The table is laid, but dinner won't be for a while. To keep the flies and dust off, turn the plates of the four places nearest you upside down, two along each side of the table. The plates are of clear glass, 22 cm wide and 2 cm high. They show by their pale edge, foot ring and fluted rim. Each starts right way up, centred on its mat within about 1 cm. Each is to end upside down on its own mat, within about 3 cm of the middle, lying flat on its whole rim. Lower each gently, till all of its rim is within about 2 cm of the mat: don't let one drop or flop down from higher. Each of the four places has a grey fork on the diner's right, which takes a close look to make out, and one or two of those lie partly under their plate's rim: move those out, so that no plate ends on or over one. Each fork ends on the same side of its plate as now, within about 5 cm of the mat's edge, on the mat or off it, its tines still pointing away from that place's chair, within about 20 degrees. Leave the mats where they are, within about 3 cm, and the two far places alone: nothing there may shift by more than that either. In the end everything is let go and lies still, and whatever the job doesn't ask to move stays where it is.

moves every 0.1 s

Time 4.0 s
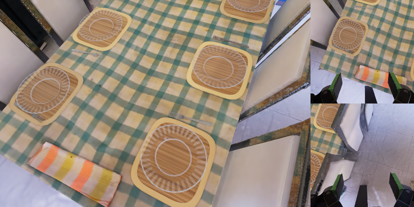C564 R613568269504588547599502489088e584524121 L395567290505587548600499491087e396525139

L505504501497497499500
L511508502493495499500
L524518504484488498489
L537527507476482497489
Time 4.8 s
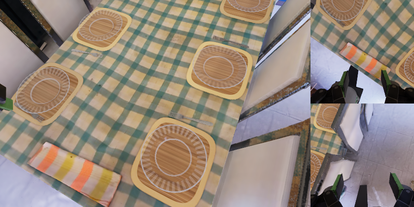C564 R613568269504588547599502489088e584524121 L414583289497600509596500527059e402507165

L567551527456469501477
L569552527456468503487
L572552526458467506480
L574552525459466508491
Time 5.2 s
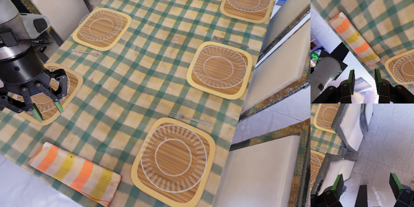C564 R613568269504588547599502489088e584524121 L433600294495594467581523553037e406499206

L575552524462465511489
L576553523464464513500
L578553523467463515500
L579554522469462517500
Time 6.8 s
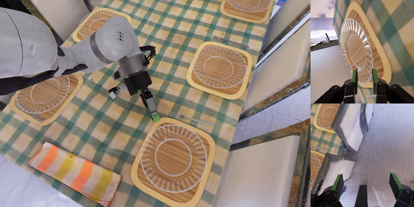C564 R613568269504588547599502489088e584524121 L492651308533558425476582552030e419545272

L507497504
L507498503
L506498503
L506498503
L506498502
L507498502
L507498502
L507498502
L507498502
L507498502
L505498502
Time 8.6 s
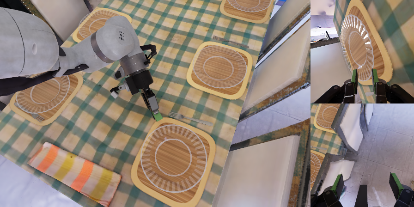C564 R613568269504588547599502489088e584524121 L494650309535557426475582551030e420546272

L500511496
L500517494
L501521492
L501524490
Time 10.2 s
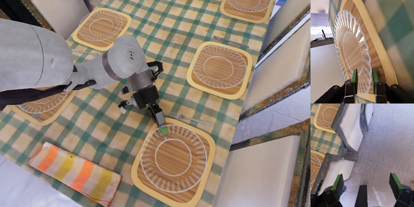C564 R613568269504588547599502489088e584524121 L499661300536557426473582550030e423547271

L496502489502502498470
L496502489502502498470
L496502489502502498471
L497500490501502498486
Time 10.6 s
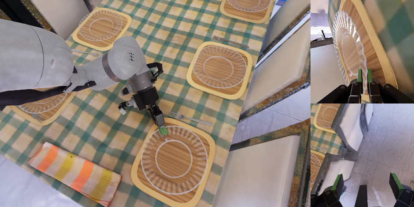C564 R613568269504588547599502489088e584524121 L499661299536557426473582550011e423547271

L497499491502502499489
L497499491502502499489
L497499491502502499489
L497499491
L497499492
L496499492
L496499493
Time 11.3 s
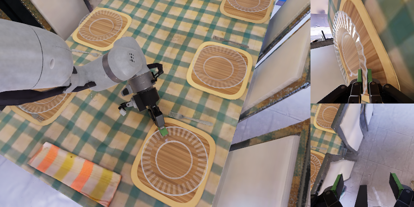C564 R613568269504588547599502489088e584524121 L499661298536557426474582551011e423546271

L496500495
L496500495
L496500496
L496500496
L496500496
L496500496
L496500496
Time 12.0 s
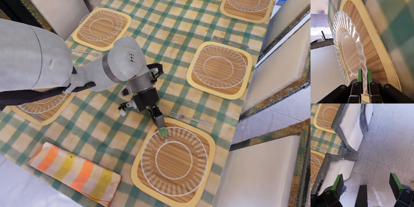C564 R613568269504588547599502489088e584524121 L499661298536557426474582551011e423546270

L496500496
L496501497
L497501499
L497502500
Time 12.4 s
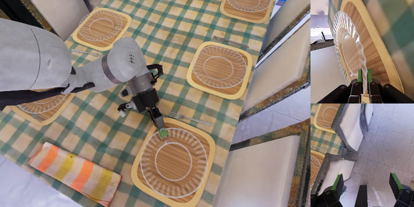C564 R613568269504588547599502489088e584524121 L499661297535557426475582551010e423545270

L497502501
L497502501
L498498501499500499490
L498494501
L498484501498500499490
L498473501497500498490
L498459501496501495490
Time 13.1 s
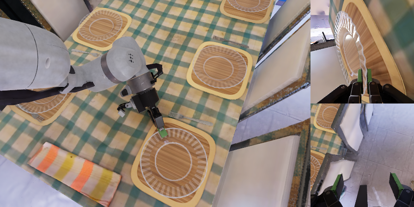C564 R613568269504588547599502489088e584524121 L499659296535557426476582551009e422543270

L498447502496502492490
L497443503499505485491
L497443504503508478493
L496446504507511470495
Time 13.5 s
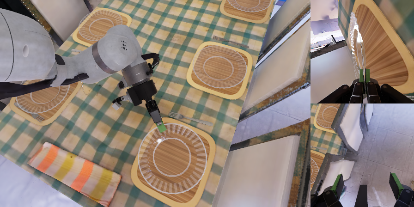C564 R613568269504588547599502489088e584524121 L498646298538554425492583556004e419538268

L497445502509514464495
L498441500511516460495
L499438499512516458495
L499437498514516457495
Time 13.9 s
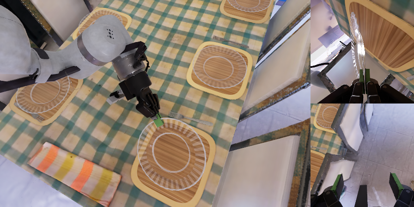C564 R613568269504588547599502489088e584524121 L497637299543551426528571565004e413533266

L499436497515516457495
L499439496516516458495
L499442496516516458495
L500448496517515459495
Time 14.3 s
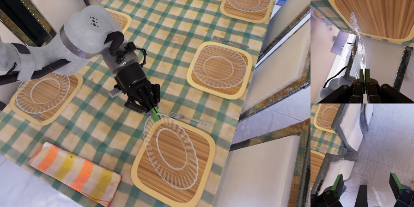C564 R613568269504588547599502489088e584524121 L496623298550546427568532567004e407527263

L500453496518515459495
L500460495519515459495
L500465495519515458495
L500472495520515458495
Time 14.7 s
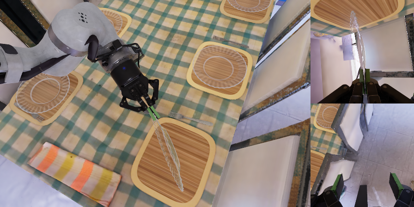C564 R613568269504588547599502489088e584524121 L495617296555542428583486554004e403524260

L501477495520514459495
L502484495521513459495
L503489496522513459495
L505496497522512459495
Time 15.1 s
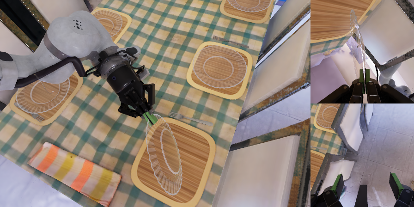C564 R613568269504588547599502489088e584524121 L493618293558539428576443530004e399524260

L506500497522512459495
L507503498521512460495
L507504499521511460495
L507504500519510463495
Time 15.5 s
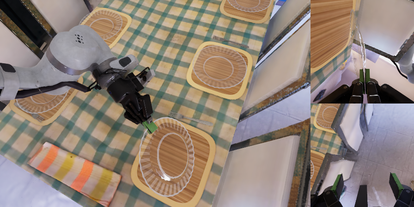C564 R613568269504588547599502489088e584524121 L492624290560536429555417504004e397525261

L506503501518510465495
L505501503514508471495
L505499504511506476495
L504496506507504484496
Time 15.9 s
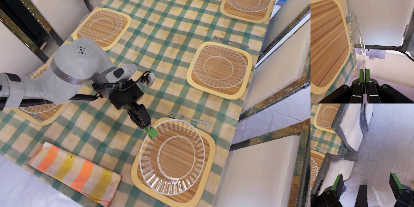C564 R613568269504588547599502489088e584524121 L493629287563531429527405482004e394529264

L503494507503503489496
L503491508501502493495
L503488508500502494495
L503487509499501495495
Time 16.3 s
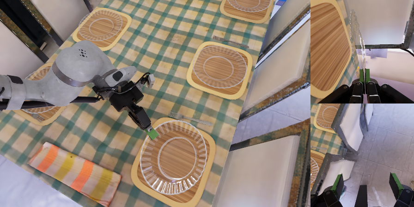C564 R613568269504588547599502489088e584524121 L493631287564531429522405478004e393530265

L503487509498501496495
L503487509498501496496
L503487509498501496496
L503487509498501496495
L503487509498501496496
L502487509498501496495
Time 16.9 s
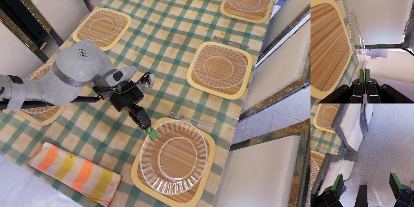C564 R613568269504588547599502489088e584524121 L493630287564531429521405478004e393530265

L502488509498500496496
L501490507498500497495
L500492505497501498495
L500493504498501498495
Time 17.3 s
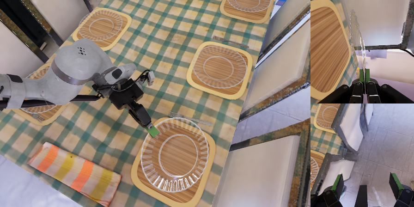C564 R613568269504588547599502489088e584524121 L494629288565530430520405478004e392531266

L501493503498501498495
L501493503498501498495
L501493503498501499495
L501496503498501499495
L501499503498501499495
L501505503498501499495
L501510503
L501515504
L501518506
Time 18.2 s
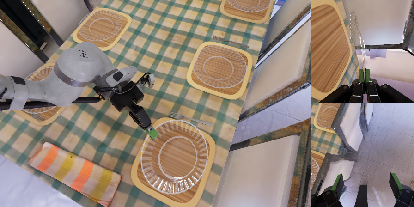C564 R613568269504588547599502489088e584524121 L493631287564529429520404479004e392533267

L501517506
L502515507
L502513507499501499514
L502512507
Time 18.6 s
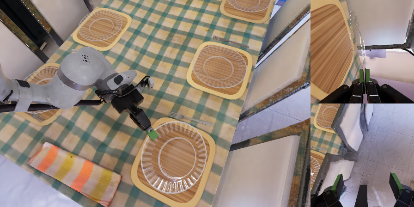C564 R613568269504588547599502489088e584524121 L493636288565528429519404480004e391536269

L501515508501501500517
L499519508501501501507
L497527507503502503517
L497533507504502505514
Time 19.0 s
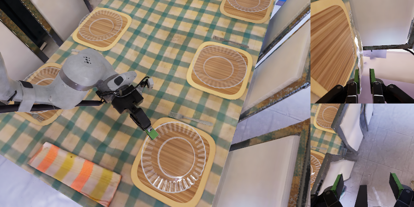C564 R613568269504588547599502489088e584524121 L492640289565528429519404479026e391539271

L499537507507501507520
L500539506508501508510
L501536504509501509506
L500534503510502509500
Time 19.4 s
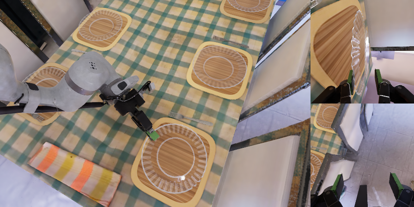C564 R613568269504588547599502489088e584524121 L492649291563537432525407473042e394541272

L499530502510502510500
L498527500510501510500
L496523500510501510500
L493520500510501510500
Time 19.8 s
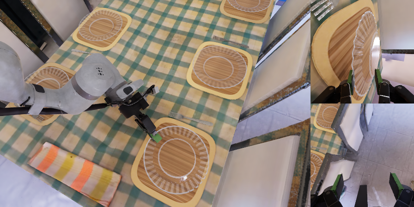C564 R613568269504588547599502489088e584524121 L494657291561546435531411465042e397541272

L490514501508501510500
L488510502507501509500
L488506503505501508500
L487505504504501507500
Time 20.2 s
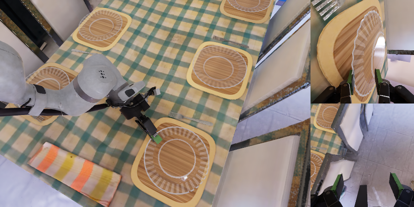C564 R613568269504588547599502489088e584524121 L494659291559551437533414461041e398540272

L488504504504501506500
L489504503503501506500
L489504502503501506500
L490504502503501506500
L490504502503501506500
L490504502503501506500
L490504502503501506500
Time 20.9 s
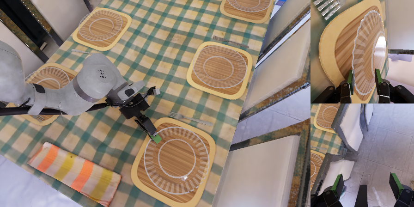C564 R613568269504588547599502489088e584524121 L493659292558552437534415461041e399539271

L490504502503501506500
L490504502502500505500
L492504501501500504500
L495503500
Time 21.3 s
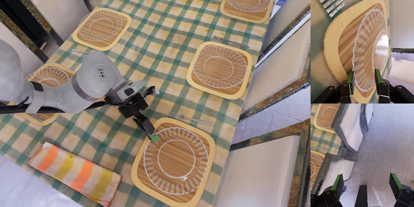C564 R613568269504588547599502489088e584524121 L491659292556555438536417458041e400537270

L498503499
L499503499
L499503499
L499503499
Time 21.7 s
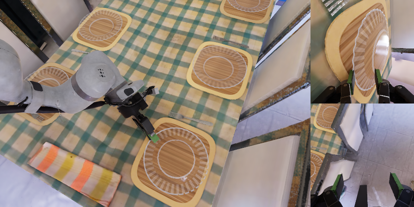C564 R613568269504588547599502489088e584524121 L491659293555556438537417458041e400537270

L499503499
L498503500
L498503501
L495503504
L492502507
L487502513
L483501518
L480493522
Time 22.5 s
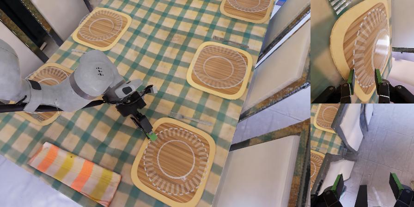C564 R613568269504588547599502490088e584524121 L489660294555556438538417459041e400536270

L480485523
L482473527504500502500
L485460529507501504500
L483452540515502510500
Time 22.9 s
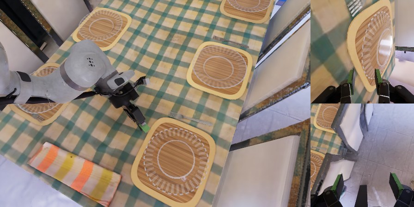C564 R613568269504588547599502490088e584524121 L482656303553562442542421454041e399533267

L480449548521503515500
L474454562528504521495
L471463572533504525495
L470473579536505527492
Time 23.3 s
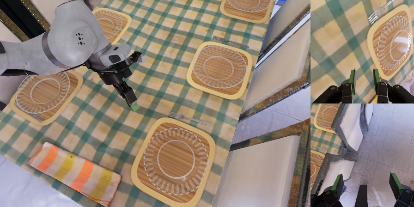C564 R613568269504588547599502490088e584524121 L472644322534586462555450433036e403522258

L470480582537505527500
L470487584537506526495
L470492585536506525500
L469497586535506524500
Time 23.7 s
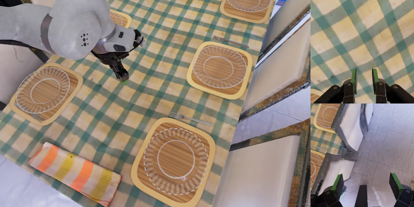C564 R613568269504588547599502490088e584524121 L460639347503600501558499418031e411518253

L468501587534506523500
L468506589533506522500
L469512591532506521500
L471519592531507520500
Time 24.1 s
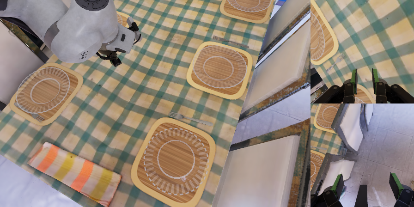C564 R613568269504588547599502490088e584524121 L447638372480590538547543423031e418522255

L472524593530507519500
L474528591528506517500
L475530589526506516500
L481529580522505513500
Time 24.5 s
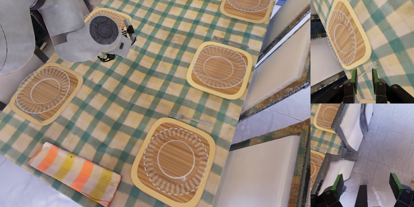C564 R613568269504588547599502490088e584524121 L436643395469571563533570437031e426535263

L487527571519505511500
L494521555514504508500
L499516543511504506500
L503510529507503504500
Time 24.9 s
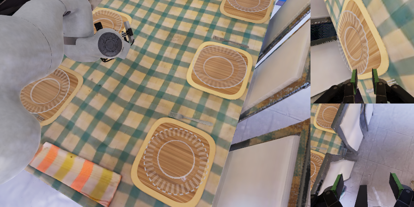C564 R613568269504588547599502490088e584524121 L432649408466560572526580445031e431549269

L505505520505502502500
L505503513503502501500
L505502510
L504503508
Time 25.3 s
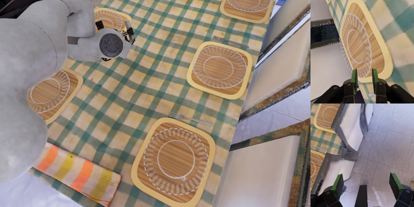C564 R613568269504588547599502490088e584524121 L432649410466559573525581447031e431552270

L503504508
L503505507
L503505507
L503505507
L503505507
L503505507
L502505506
L501505505
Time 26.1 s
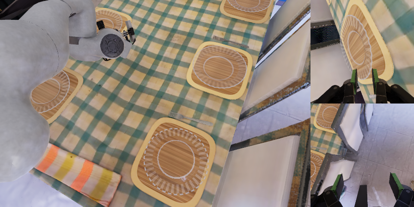C564 R613568269504588547599502490088e584524121 L433650411466558574524581447031e431553270

L501503504
L500501503
L500500502
hold
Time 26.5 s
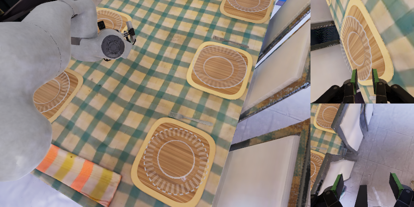C564 R613568269504588547599502490088e584524121 L433650412466558575523582447031e431554271

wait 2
L499503502
L499505504
L499511507
L498516510
L497520512
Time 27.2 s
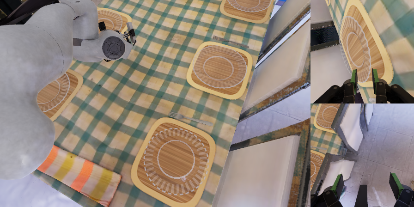C564 R613568269504588547599502490088e584524121 L433653413466557575523582448031e431557272

L496523514
L497521515
L497519515
L497514516
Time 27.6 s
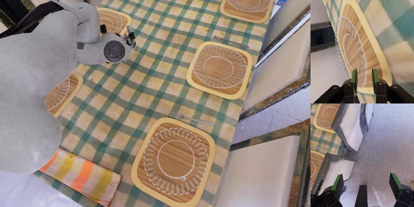C564 R613568269504588547599502490088e584524121 L431658416466556576522583448031e430563274

L496510516
L494507517
L493505517
L493504516498498499500
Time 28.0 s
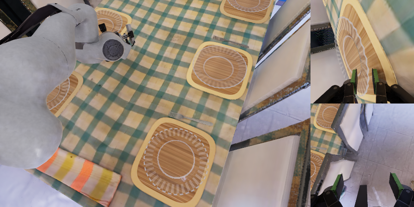C564 R613568269504588547599502490088e584524121 L430660420467556576522583449031e427568276

L493504515498498499500
L494504512498497499500
L495504509498497500500
L497503506498497500500
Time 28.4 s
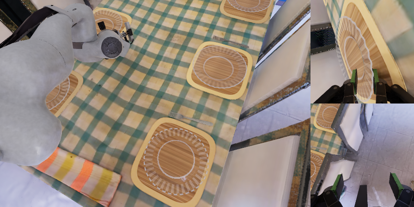C564 R613568269504588547599502490088e584524121 L429660424468555577522583449031e424573278

L498502503497498500500
L498502501497498499469
L497502501497497499469
L497502500497497499470
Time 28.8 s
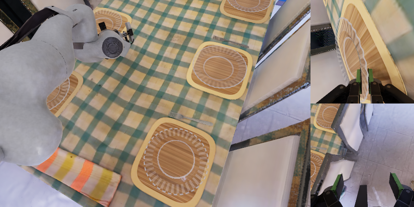C564 R613568269504588547599502490088e584524121 L429660425468555577522583449013e423574278

L496501501497497499485
L496501500497497499489
L496503500497498499489
L496503499497498499489
L496503499497498499490
L496503499497498499490
L496503499497498499490
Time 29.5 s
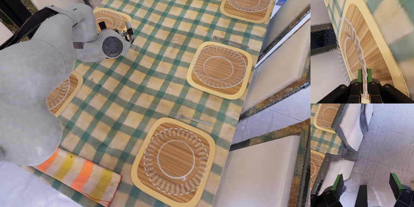C564 R613568269504588547599502490088e584524121 L429660425467555577522583450010e423574278

L496504499497498499490
L496504499497498500490
L496504499497498500490
L496505498497498500490
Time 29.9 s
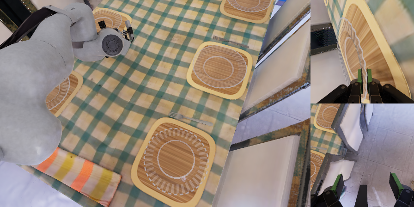C564 R613568269504588547599502490088e584524121 L429659425467556576523583449010e423574278

L496505498498498500490
L496505498
L496505498
L496505498
L496505498
L496505498
L496505497
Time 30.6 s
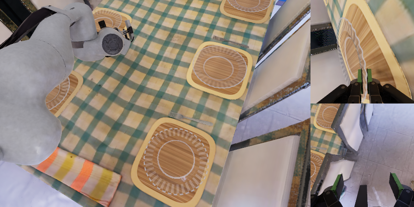C564 R613568269504588547599502490088e584524121 L429659425467556576523583449010e423574278

L496506497
L496506497
L496506497
L496502497
L496498497
L497488497500499501490
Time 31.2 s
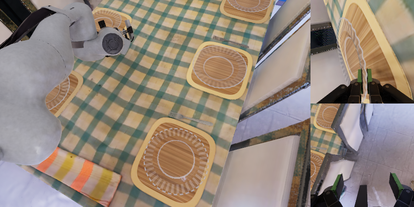C564 R613568269504588547599502490088e584524121 L429659426467556576523583449010e423574278

L497478497502499502490
L497463497502501504490
L498450495502503507490
L499442491499509514490
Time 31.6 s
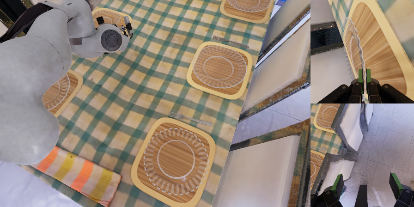C564 R613568269504588547599502490088e584524121 L428653427466554577521584450006e423570277

L501441486495514520492
L504445481490521527495
L505446479488525532495
L505443480487529535495
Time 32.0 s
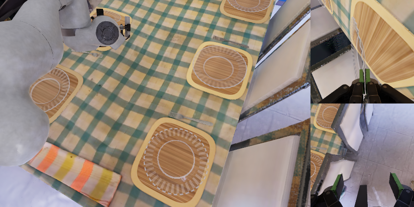C564 R613568269504588547599502490088e584524121 L428642424466554577489579440004e425560275

L505440480486530536495
L505439480486531537495
L505440480487531537495
L505443481487531537495
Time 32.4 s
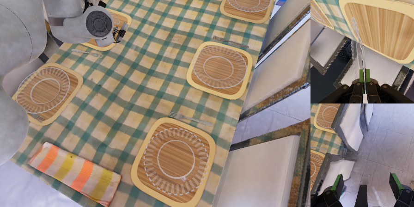C564 R613568269504588547599502490088e584524121 L428630421468554578444556439004e424549272

L504446482488531537495
L503450485489531537495
L503453487490531537495
L501459489490530538495
